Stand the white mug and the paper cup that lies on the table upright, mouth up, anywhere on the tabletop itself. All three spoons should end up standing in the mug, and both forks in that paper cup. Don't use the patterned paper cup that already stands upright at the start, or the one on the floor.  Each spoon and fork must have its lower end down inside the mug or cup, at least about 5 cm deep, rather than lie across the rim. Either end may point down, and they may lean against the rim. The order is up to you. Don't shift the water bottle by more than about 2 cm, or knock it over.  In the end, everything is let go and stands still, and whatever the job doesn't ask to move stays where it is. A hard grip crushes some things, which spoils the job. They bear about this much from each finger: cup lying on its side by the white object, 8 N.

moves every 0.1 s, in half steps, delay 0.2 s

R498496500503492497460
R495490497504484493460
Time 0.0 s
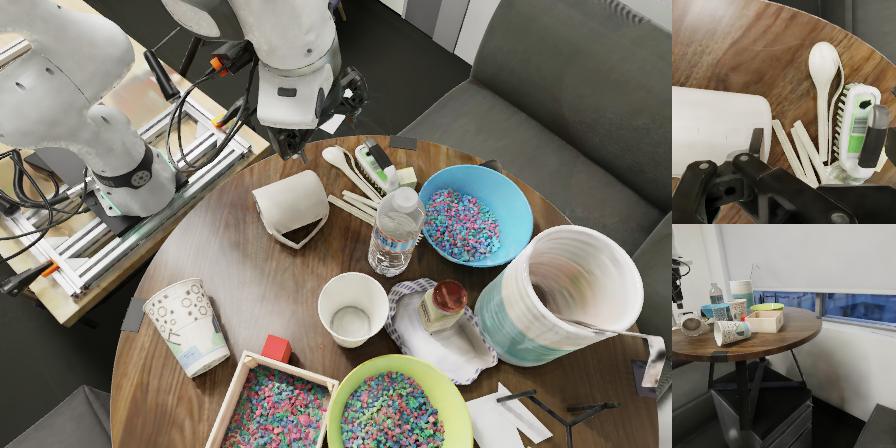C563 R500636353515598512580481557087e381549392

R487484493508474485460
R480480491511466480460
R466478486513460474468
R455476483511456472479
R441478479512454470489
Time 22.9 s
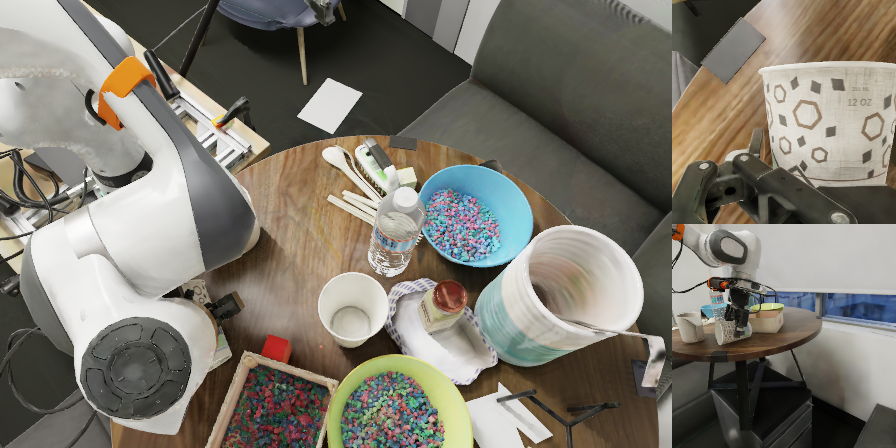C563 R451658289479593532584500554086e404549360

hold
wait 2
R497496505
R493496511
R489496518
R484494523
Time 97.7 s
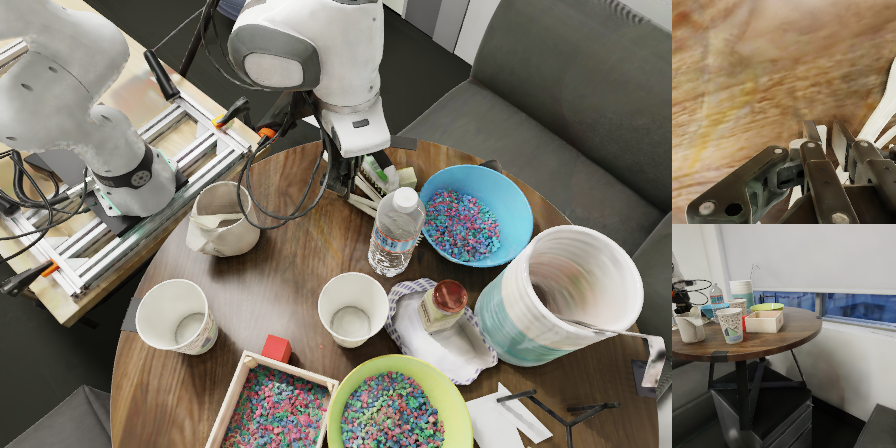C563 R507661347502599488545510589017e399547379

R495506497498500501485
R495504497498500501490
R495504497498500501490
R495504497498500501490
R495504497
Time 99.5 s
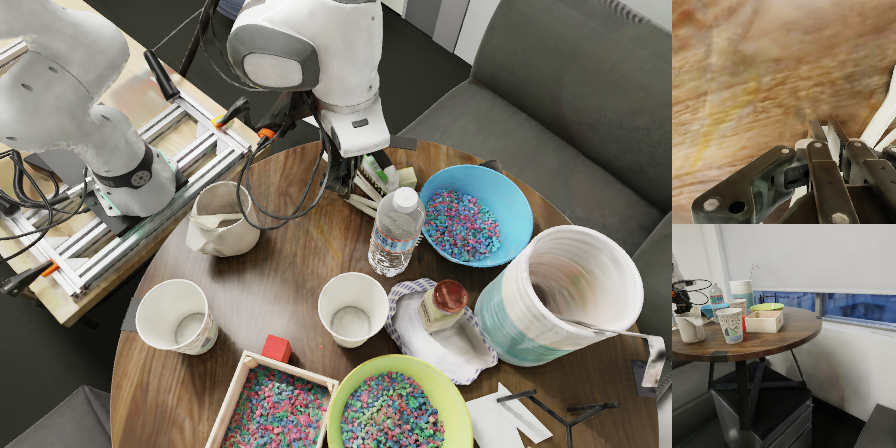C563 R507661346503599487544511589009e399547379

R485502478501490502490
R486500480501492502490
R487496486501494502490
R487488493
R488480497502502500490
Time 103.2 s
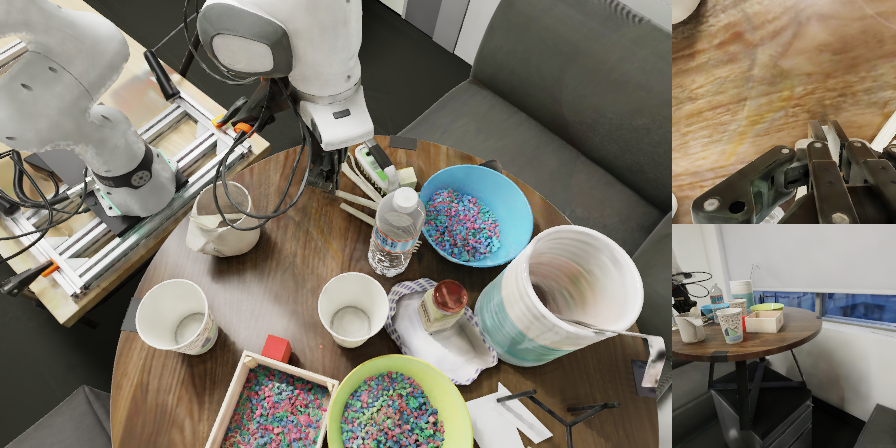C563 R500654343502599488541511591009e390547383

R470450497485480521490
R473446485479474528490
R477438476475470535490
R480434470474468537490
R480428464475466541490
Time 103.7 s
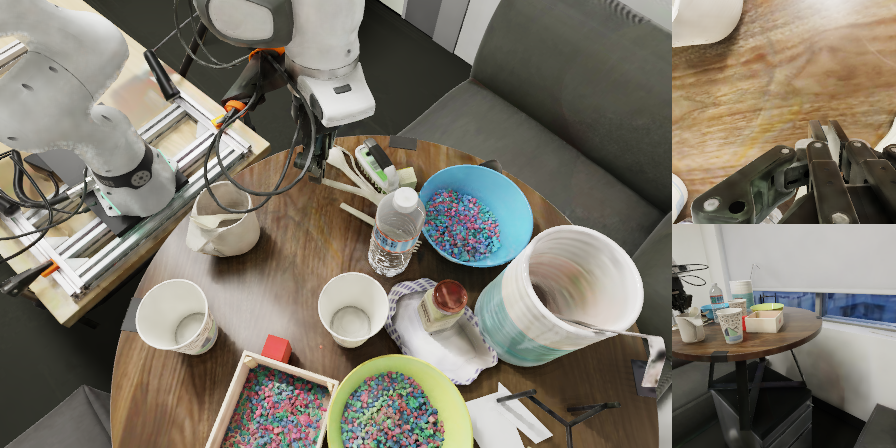C563 R494646344492598483530519594009e387547384

R481424460477466542490
R480418456479468544490
R478414454481468545490
R477410453482468547490
R475408453482470547490
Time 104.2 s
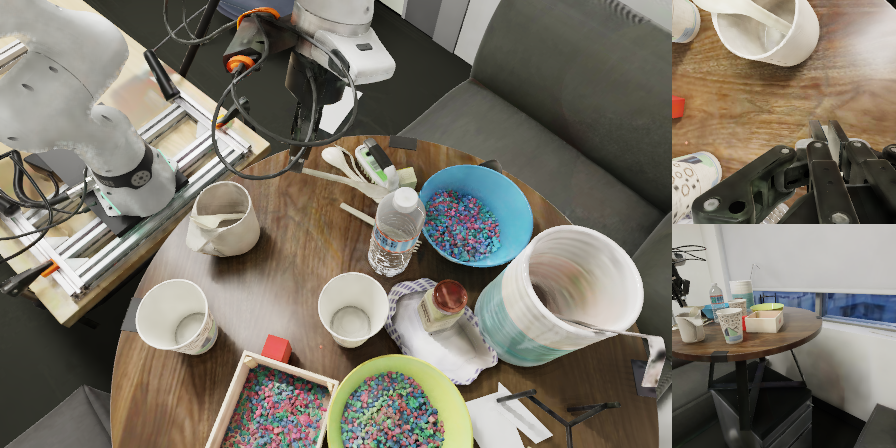C563 R487631340473591468503534594009e389547384

R474406454484470548490
R474404456484472548490
R473406458486472550490
R473406458488472550490
R473412460490474551490
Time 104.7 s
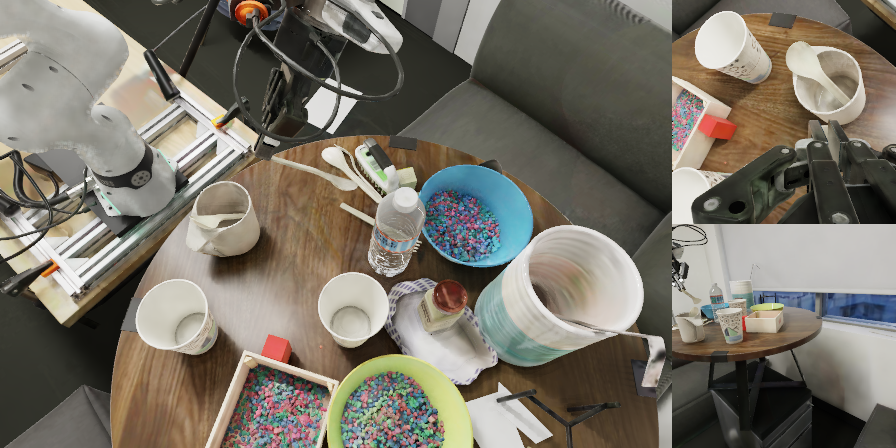C563 R478614333455577455475538589009e393547383

R474416463490476551490
R476422465491478551490
R477426470491478551490
R480436474491480551490
R481444479493480552490
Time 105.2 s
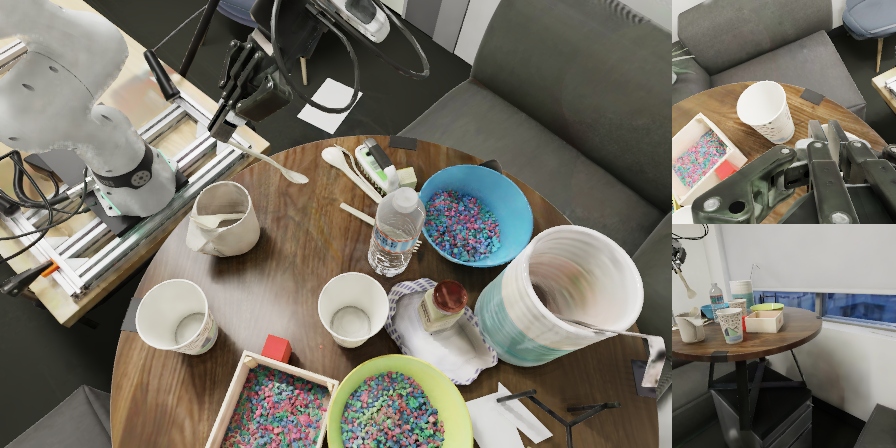C563 R468597327439557445451528583009e395547383

R485456484494482550490
R489466487492484548490
R492480490493486544490
R496488493492486539490
R502496492493488527490
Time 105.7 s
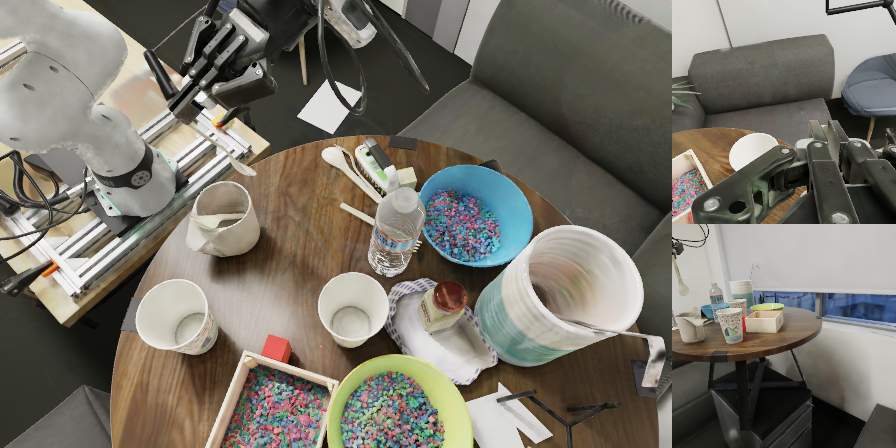C563 R461587326430537439438510578009e397547383

R506498493493490521490
R506498493493490519490
R508498492492492515490
R513500491492492508490
R515500491491492504490
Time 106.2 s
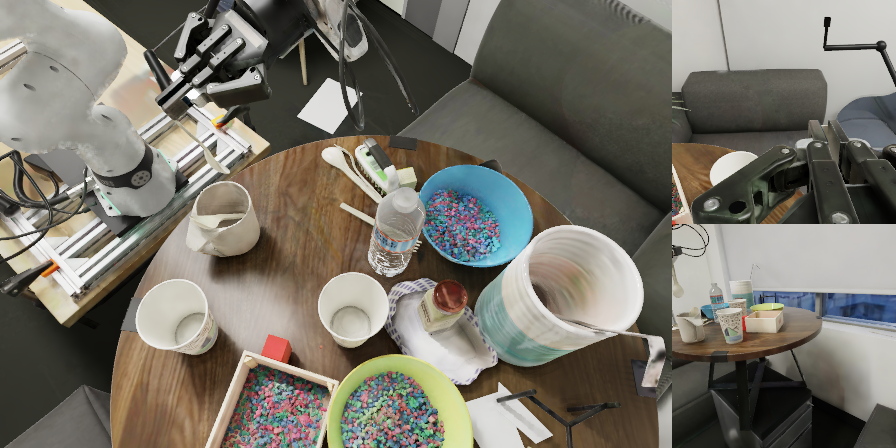C563 R459586326426526438435499576009e399547383

R515500489491492502490
R515500489491492502490
R515500489491492502490
R515500489491492502490
R515500489493492502490
R515502491493494502490
R512504493496494501490
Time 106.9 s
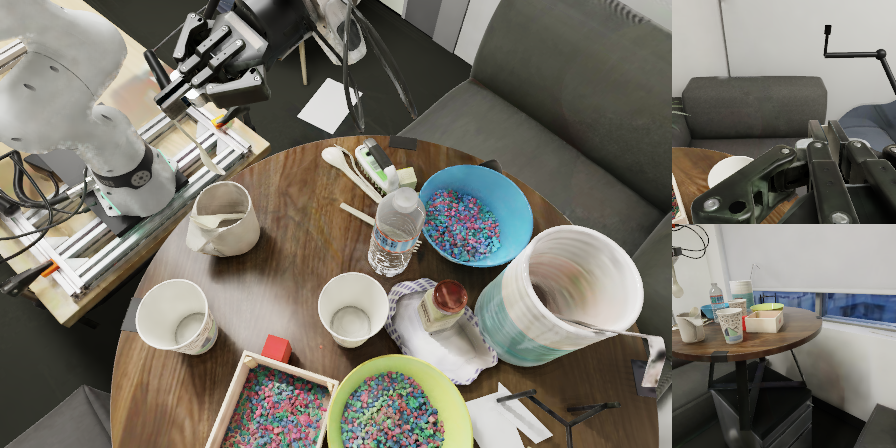C563 R458586326426523436435499576009e399547383

R510504492
R508504494
R508504494
R508504494
R508502494
R508502494
R508504494
R508504494
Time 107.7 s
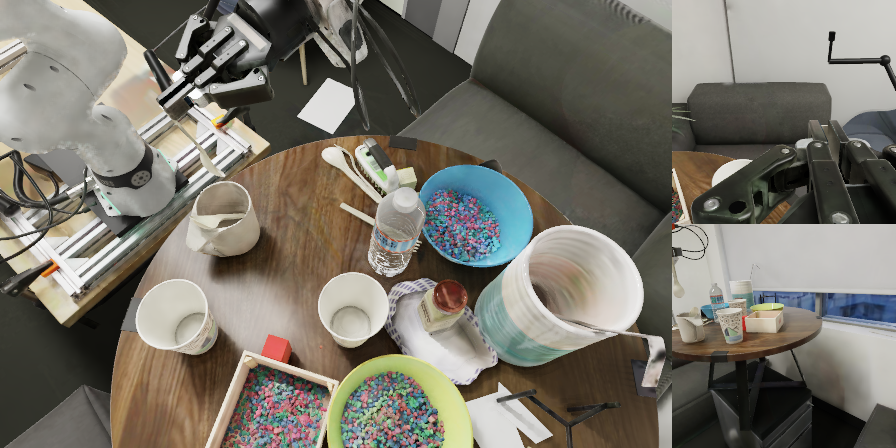C563 R459586326427520435433499575009e399547383

R508504494
R508504494
R508504494
R508526494
R505548495
R501576496
R498596500
R497580503
R495578505501504494490
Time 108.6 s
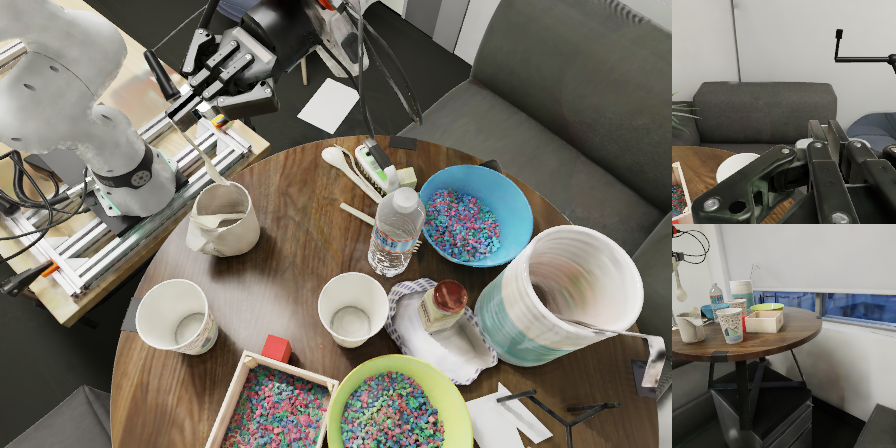C563 R460591325429520433431499573009e400547382

R495580505501504494490
R494584507502506492490
R495582505499506494490
R495564505499506494490
R495556505501506494490
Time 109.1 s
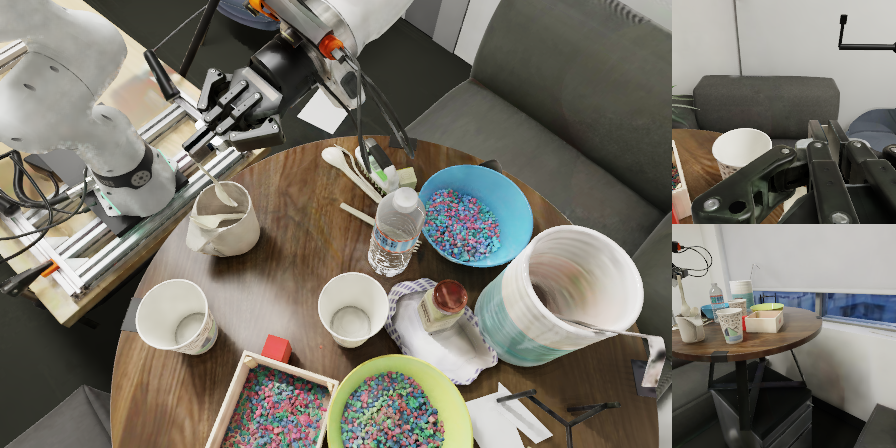C563 R460605325429519432431498572009e403547381

R495548505501506494490
R495544505502506492490
R495540505502506492490
R494532507502506492490
R494530507499506494490
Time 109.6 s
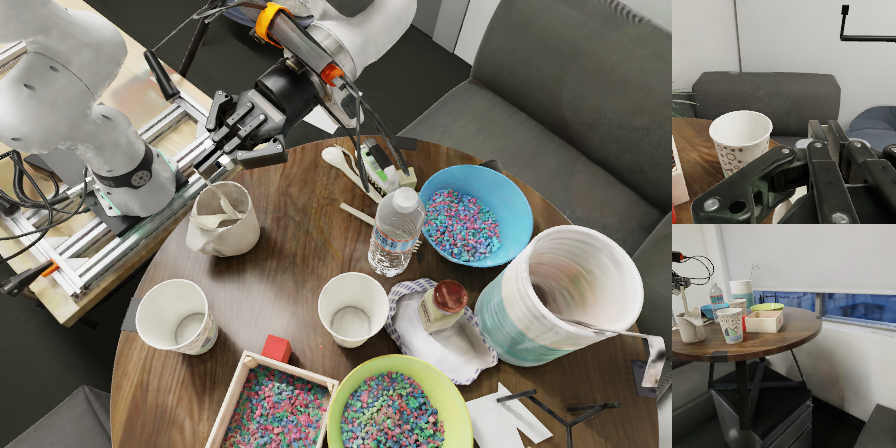C563 R461613324429519432431498572009e407548380

R494530507499506494490
R494532507501506494490
R494534507501506494490
R494528507502506492490
R492522506502506492516
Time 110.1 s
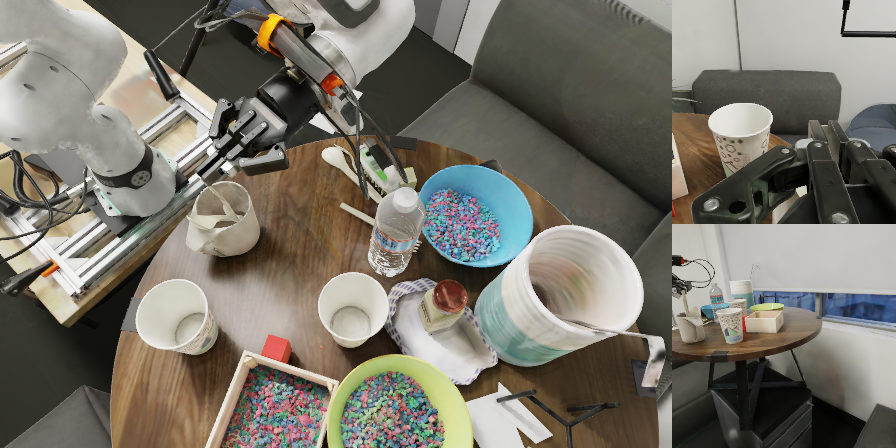C563 R461616324429519432431498572009e408548379

R492518506502506492516
R492514506499506494516
R492514506499506494507
R492514506499506494500
R492514506501506494500
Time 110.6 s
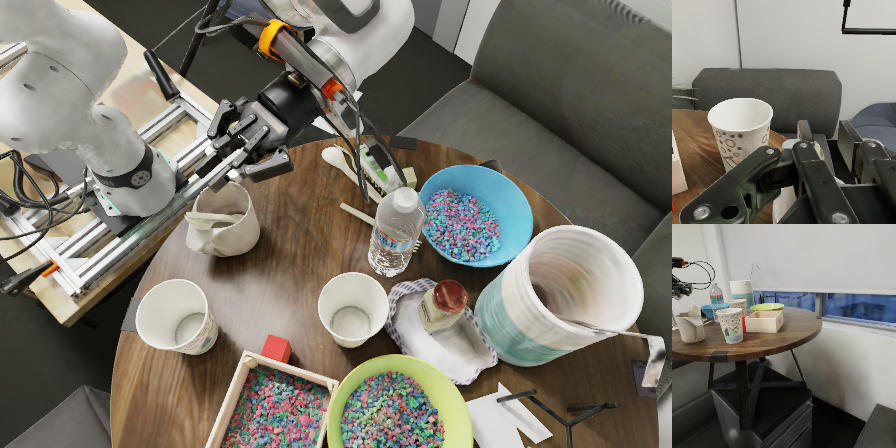C563 R461618324429519432431498572025e409548379

R492512506501506494500
R494512507501506494500
R494512507501506494500
R494512507501506494500
R494512507501506494500
R494512507501506494500
R495510505501506494500
R497508503
hold
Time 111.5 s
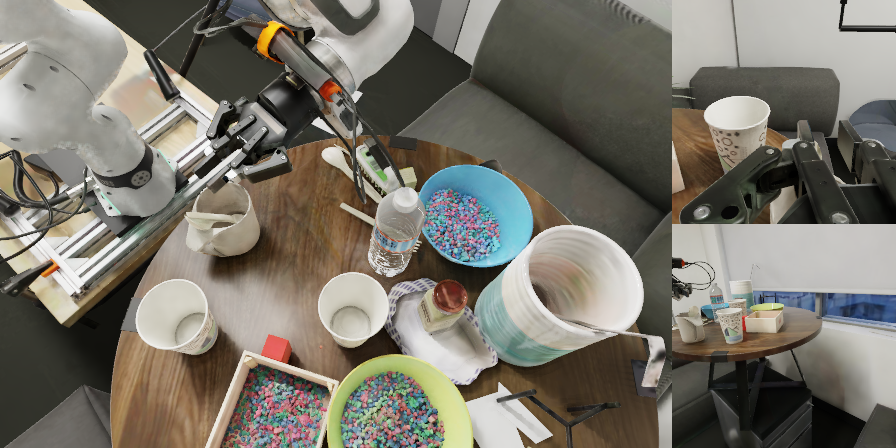C563 R460619325428520433432499573025e409548379

hold
hold
hold
R513490514
R527478523
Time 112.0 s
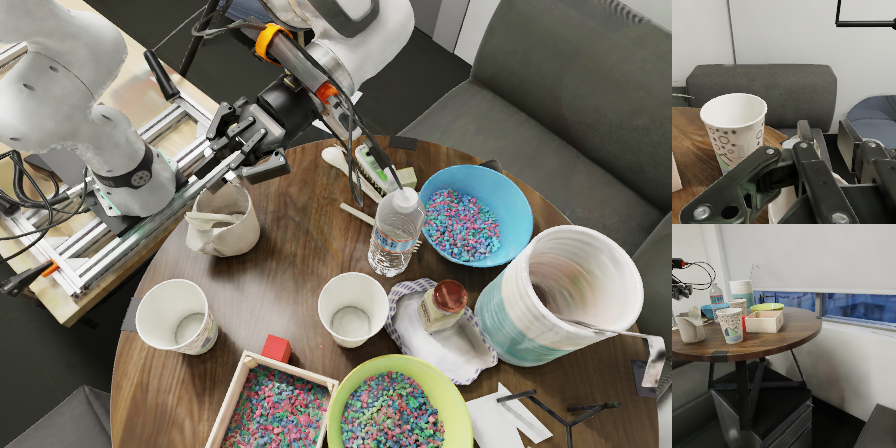C563 R460619325428521434433500574025e409548379

R543468535500500492500
R551458545499502485500
R549460543498506475500
R546464540496508466500
R542474531496512458500
